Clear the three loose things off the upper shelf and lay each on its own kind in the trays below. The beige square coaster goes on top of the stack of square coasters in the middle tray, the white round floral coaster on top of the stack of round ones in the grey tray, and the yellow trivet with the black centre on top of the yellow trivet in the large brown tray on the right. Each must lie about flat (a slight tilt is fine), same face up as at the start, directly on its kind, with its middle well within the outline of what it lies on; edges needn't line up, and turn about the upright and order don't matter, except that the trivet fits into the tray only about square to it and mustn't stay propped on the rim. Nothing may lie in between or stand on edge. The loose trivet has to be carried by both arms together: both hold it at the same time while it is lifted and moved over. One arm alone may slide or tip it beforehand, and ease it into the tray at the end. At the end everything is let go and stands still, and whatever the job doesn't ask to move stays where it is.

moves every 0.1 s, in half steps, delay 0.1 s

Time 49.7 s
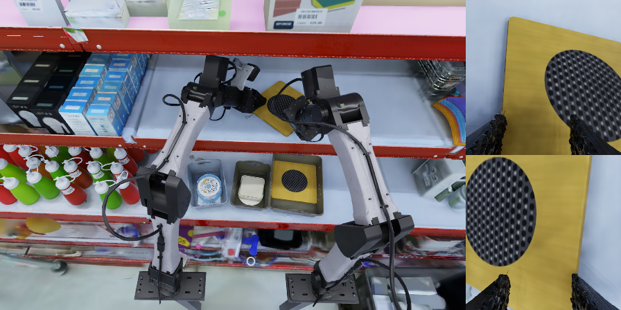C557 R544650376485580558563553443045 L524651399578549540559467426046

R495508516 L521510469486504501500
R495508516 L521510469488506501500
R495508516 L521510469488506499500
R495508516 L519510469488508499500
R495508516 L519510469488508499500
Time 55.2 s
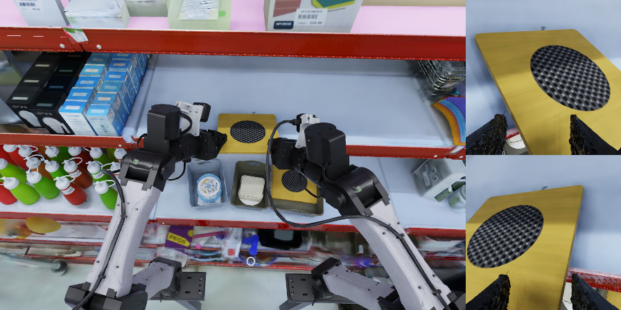C557 R530643352461548578590539521045 L493643358561548563579461453046

R500504502
hold
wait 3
R502504494494502508504 L499504488494496492500
R505506486493504518500 L497506478489494486500
R509508488488506533510 L495508474483490473510
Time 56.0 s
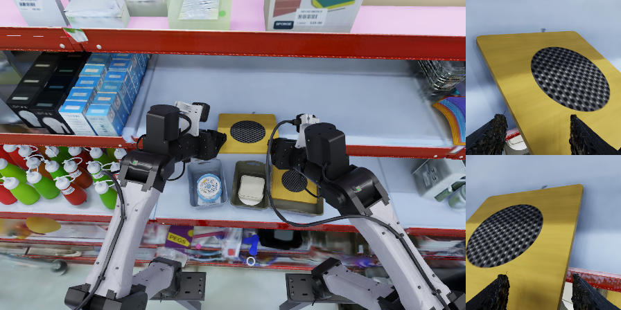C557 R530644352461549578589540520048 L493644356561548563579459454046

R512502489486508545508 L495506478480486463510
R510492494487510555512 L497506484476486455512
R504490494487508559508 L501504486474486451507
R498490494485506561510 L506498490474486449511
R494486494485506561506 L507496488476488449508
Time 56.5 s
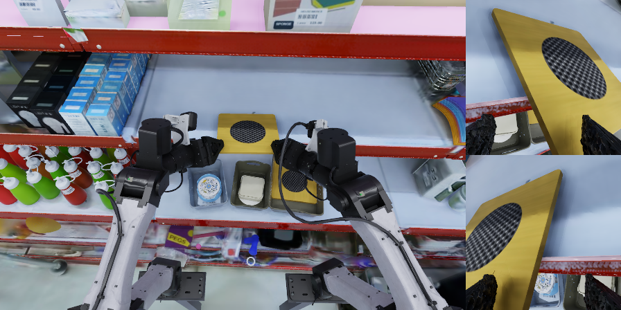C557 R534648352455546577577563507066 L490646353563542565572438470065

R486482493487506561500 L512494489475488447500
R484480491487506561500 L512492491475486447500
R481478489487508563496 L516490495475486447500
R482476491487510563500 L516488497475486447500
R476476493485510563493 L520488499476486449495
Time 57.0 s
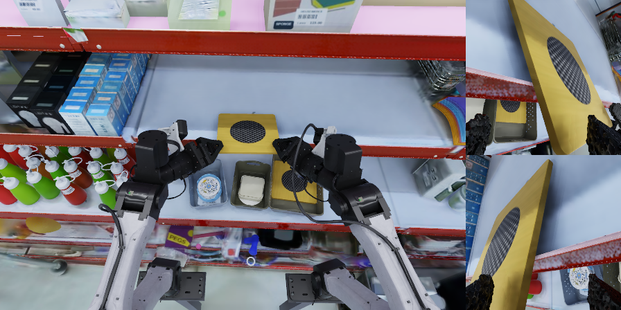C557 R533649352446537576552585496066 L490648351566533567554417488068

R472474495485510563495 L522488499476488449495
R466474498485510563485 L528488503476486449491
R460474496487510561487 L528488505476484449494
R460472500487512559481 L530488509476482451486
R468470506489514555487 L527486511478482455489
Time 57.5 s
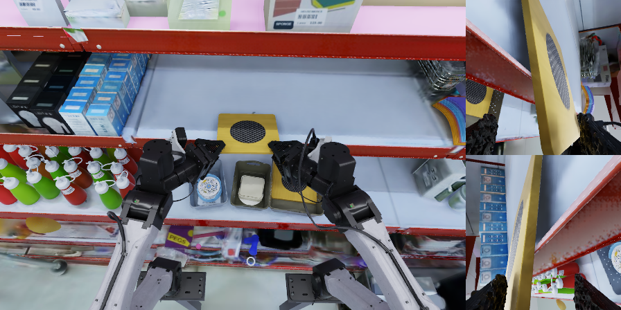C557 R525650351439527574522596483043 L495648350569524568529404505054

R478470509492516546494 L521486513482482463494
R492472508496514534500 L519488513486484467488
R500476508499512522500 L517488513489484471488
R506480506501510514500 L517490511489486473494
R506484504500508510500 L517488511489486475500
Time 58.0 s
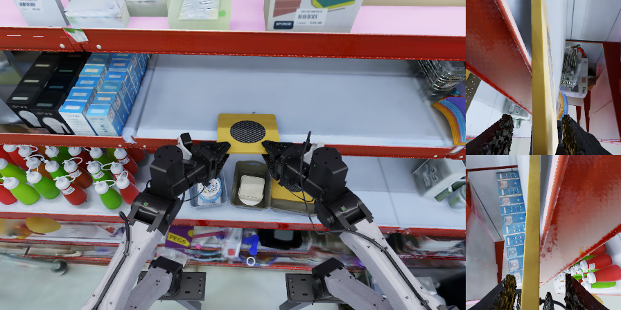C557 R522647352438519576504598479037 L500647351568519571510402516037

R504490502500508506500 L513490511491488480500
R504490502500508506484 L508494510493492486484
R504492500500506504484 L502498510496494490484
R504494500500504502491 L502502508496496494491
R504496500 L504504508
